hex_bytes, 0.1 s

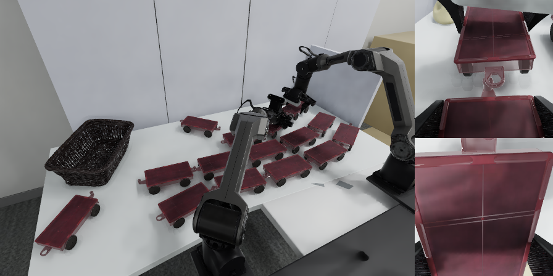R 420 517 970, 7 97 23, -68 -12 72, 74. L 333 526 891, 61 43 66, 73 3 -69, 75. Camera 569, 0 58 81, 100 0 0

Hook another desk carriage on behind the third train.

8008008007FF7FE80E61D800800800800800800622
